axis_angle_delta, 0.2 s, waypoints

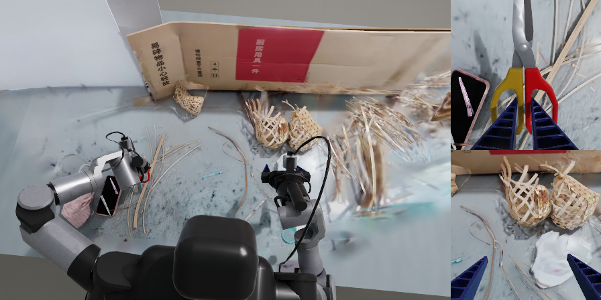R 430 -221 212, 77 12 -62, 12 -99 -3, 102. L 400 336 97, 32 15 -94, 35 -94 -3, 18. Camera 42 -37 1324, 36 2 -93, 9 -100 1

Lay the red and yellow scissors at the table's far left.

right position: -1.6 1.1 0.4; rotation: 0.36 0.79 -0.49 8.1; gripper: 8.2
left position: 2.4 2.9 0.0; rotation: 0.33 -0.75 0.57 2.7; gripper: 0.0
